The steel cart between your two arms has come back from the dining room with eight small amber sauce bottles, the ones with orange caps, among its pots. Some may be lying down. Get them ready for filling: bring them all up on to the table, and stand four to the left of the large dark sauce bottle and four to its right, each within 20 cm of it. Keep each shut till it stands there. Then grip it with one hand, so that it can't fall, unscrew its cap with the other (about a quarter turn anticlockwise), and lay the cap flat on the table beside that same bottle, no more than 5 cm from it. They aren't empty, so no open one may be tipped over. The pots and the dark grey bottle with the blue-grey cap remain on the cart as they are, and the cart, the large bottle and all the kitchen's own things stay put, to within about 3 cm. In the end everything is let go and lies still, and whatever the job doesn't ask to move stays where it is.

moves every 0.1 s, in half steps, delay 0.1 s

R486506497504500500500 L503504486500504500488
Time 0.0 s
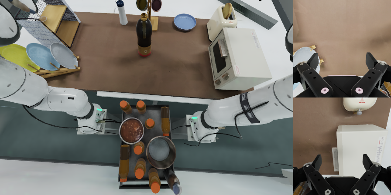C571 R628589406498600495600501491087e605539295 L405595418503599490599496491088e397538306

R473512495508500499500 L503508474500510500488
R433530489522498498500 L511520435500524500490
R393546475534498497500 L516528396502536500500
R353560455544498496500 L523536353504548500500
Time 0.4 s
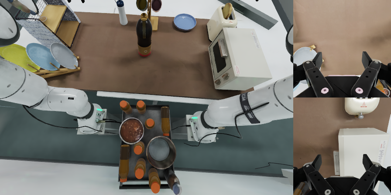C571 R623593410499600502600501492087e604538290 L407598414503599487598495483076e397538302

R330566431552498495500 L528542322508554501500
R325572417554496495500 L532548304510556501500
R328578413554496495500 L534554298512556503500
R334582414550494495500 L536562301512554503500
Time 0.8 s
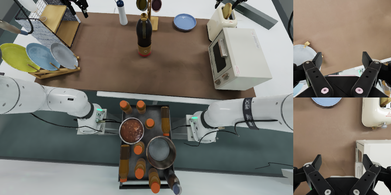C571 R596602407500596527600502495087e601535271 L413603391501599487590493458076e396537282

R341582422548494495500 L539566309512552503500
R344580429546494495500 L544570317512550501500
R347576437544494498500 L548572322514546499500
R347572441542494498500 L557572329514542497500
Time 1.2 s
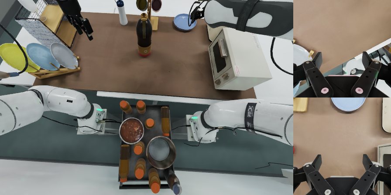C571 R569615399500588548600501499087e598536257 L421612365497599488577495437076e391542258

R348570445538494498500 L561572333514540497500
R352566449536494498500 L568572338516536494500
R355566454534494499500 L570574342516532494500
R355566462530492499500 L575576350516528494500
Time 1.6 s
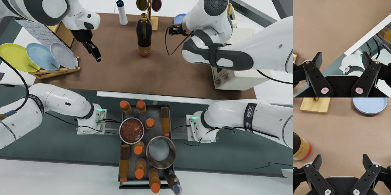C571 R542626392496577563600501505087e589538254 L433622340496599490563495423076e382552241

R354570467528490499500 L576576356516522494500
R352572471524490500500 L581576363515518492500
R349570475522490500500 L585576369515514492500
R347562481522490500500 L586576373515510492500
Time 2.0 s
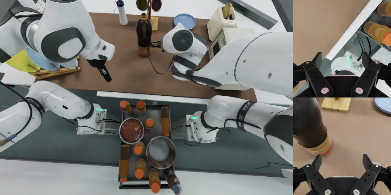C571 R517639385489571570599503512087e573542254 L447633318497600493553496415076e371562233

R348558485524490498500 L586576375516506494500
R358554488524492496500 L574568382512502495500
R369554493523492494500 L563558389510500495500
R400540502521496494500 L542542417508498495500e473532489
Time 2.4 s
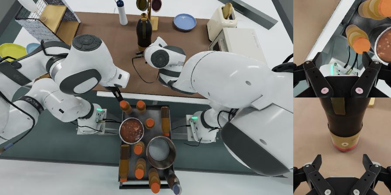C571 R494649379483568572598503520087e557550254 L460644298498600497549499413076e363566233

R427528509520498496500 L528528443506498495500e482528486
R459512516516500498500 L515516474506496495500
R480502520512502501500 L507506493506496495500
R490498521510502501500 L504500502506496495500
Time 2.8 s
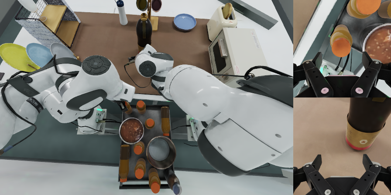C571 R485653378483565574597500522087e549556252 L463648290498600498548499412076e361568233

R492496519508504501500 L504498504504496496500
R492498517508502501500 L504498504504496496500
R491498515508502501500 L502498504504496496500
R493500513508502501500 L502498504504496496500
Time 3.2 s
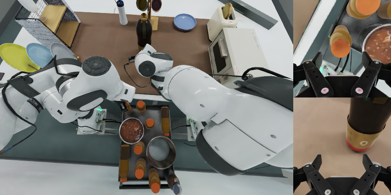C571 R485652379483564575598501522087e548557251 L464648290498600498549499413076e361568233

R497500512508502499500 L500498504504496498500
R499500508506502499500 L498498504
R500500504 L496500504
R500498502 L496500504
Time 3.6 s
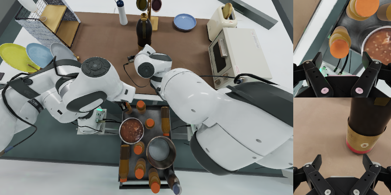C571 R484653380484561577598500521087e546560250 L464647290499600499550500413076e361569232

L496500504
hold
hold
hold
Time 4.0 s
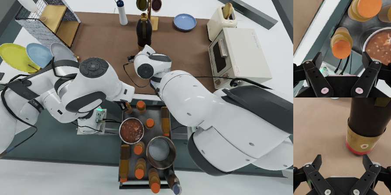C571 R484653380484561578598499521087e545561249 L464647291500600500551500414076e360570231

hold
L500500496
L500500496
R500500496 L500500496
R500500496
R499500494
R499500494
R499500494
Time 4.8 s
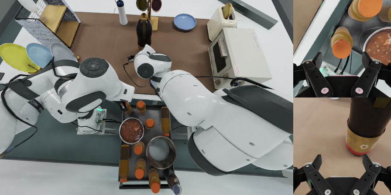C571 R484652381484561578598500521087e545561250 L464648291499600500551500414076e360570231

R500502496
R502502496
R502502498
R504504498
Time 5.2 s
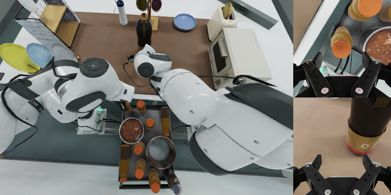C571 R484652380483561577598501521087e546560250 L464648291499600500550500414076e360570231

R504504500
R504504500
R504504500
R504504500 L500510500
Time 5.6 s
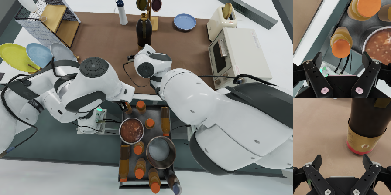C571 R484652380483562577598501521087e546560250 L464647291500600500550500414076e360570231

R504504500 L500518502
R504504500 L498540502
R504502500 L497560506
R502502498 L497562510
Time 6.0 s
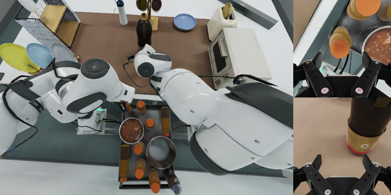C571 R484652380483562577598500521087e546560250 L464650290499600499550500414076e361570231

L499556512502502498500
L501538510e504492504
L503524508e502494504
L503514506
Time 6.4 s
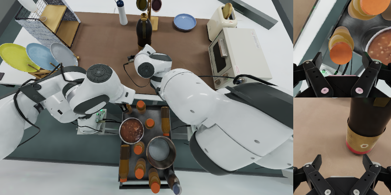C571 R484653380483562577598500521087e546560250 L463656290499600499550500413076e362570231

L503510510
L503508510502500498460
L503508510502500498460
L501508508500498498460
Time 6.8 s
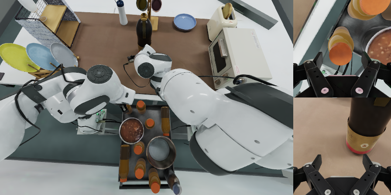C571 R484653380483562577598500521087e546560250 L463656291499600500549500413057e362570231

L500508504500500498460
L498506500500500500460
L498506500500500500460
L498506500498500500460
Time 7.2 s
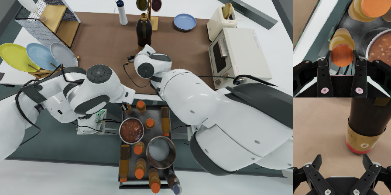C571 R484653380483562577598500521087e546560250 L464656291500600500550500413042e362570231

L498508500
L498508500
L496508498
L496508498
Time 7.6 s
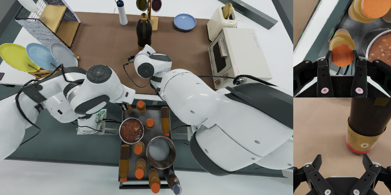C571 R484653380483562577598500521087e546560250 L464656291500600500550500413042e362570231

L494494497
L491480495
L489438489
L488396485
L489342487
L493304491
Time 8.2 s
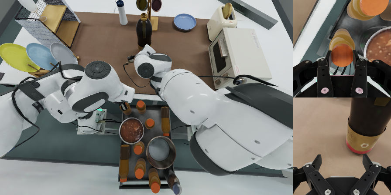C571 R484653380483562577598500521087e546560250 L463650290499600496549497413042e361569232

L492286499508498499490
L488286505510494499490
L481316526512492501490
L474346543512490501490
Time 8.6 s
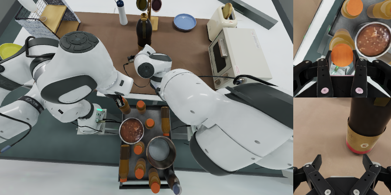C571 R484653380483562577598500521087e546560250 L465623290501600495546495412042e362568233

L464390580510490503490
L457424609507490505490
L452450644503492506490
L453464666501492506490
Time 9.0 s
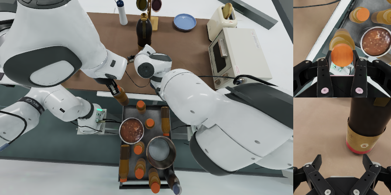C571 R484653380483562577598500521087e546560250 L461613303502600499550498413042e367564233

L460470683500492504490
L465472689500492504490
L469472690501494506490
L471472690503494506490
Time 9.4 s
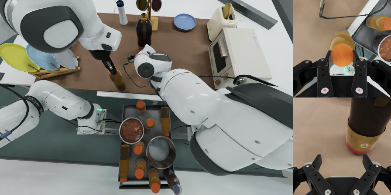C571 R484653380483562577598500521087e546560250 L456614329502600499552498415042e377555240

L475472691503494506490
L477472693503494506490
L480472695501494506490
L480474697501494506490
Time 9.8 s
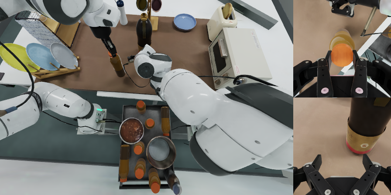C571 R484653380483562577598500521087e546560250 L454615356502600499554498416042e388544256

L484474699501492506490
L486476702503492506490
R486500505 L488478702503494506490
R473500509502500500500 L491478704503494506490
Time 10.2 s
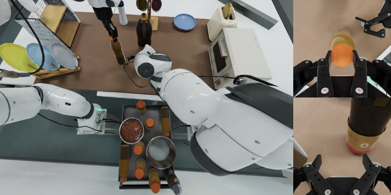C571 R484653380483562577598500521087e546560250 L453616383503600498557497418042e397537277

R434502523508500501500 L492478702503494506490
R397502539512500501500 L494478700503494506490
R367506580518502502500 L494484674505494508490
R357508617522502502500 L493490645505496508490
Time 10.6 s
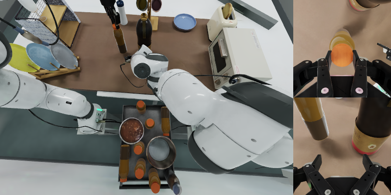C571 R475652381482561577597501522087e542563253 L454619409503600498559496419042e403538300

R371518658526504503500 L491498605505496508490
R390526682528504503500 L487500574505498508490
R416532683524504502500 L483498550505498508490
R431532674522502502500 L480496536507498507490
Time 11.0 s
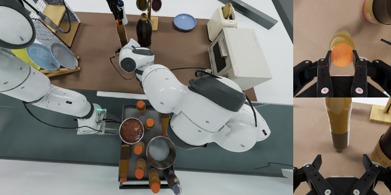C571 R461652402483552584598500520087e531575265 L455626421503600496559495420042e406541313

R439526649516500502500 L479482526507498507490
R445516628511498505500 L476478521507498507490
R450508600507498505500 L476478519507498507490
R456502581 L476478519507498507490
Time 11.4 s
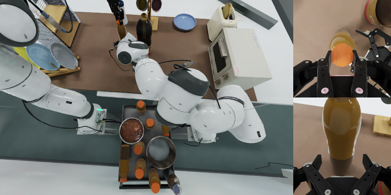C571 R456656420483547587598498520087e525587278 L455626422503600497559495420042e406541315

R465498554 L476478517507498507490
R471498535 L476478517507498507490
R478498522 L479478514505498506490
R482498516 L489478509
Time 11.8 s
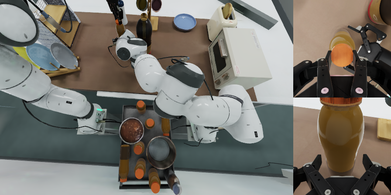C571 R454656425482546587598499520087e525589284 L453626424501600498559498419042e406541315

R484498516 L496480502
R486498518 L500486496
R487500515 L499492492
R491502515 L499496490
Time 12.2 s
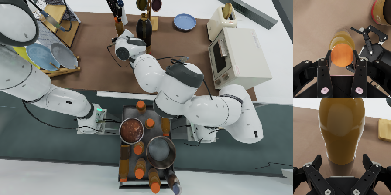C571 R452656426482546587598499520087e525590285 L452624425501600500559499419042e406541315

R495500511 L499498490
R498500504 L501500492
L501500494
R500496496 L502498496
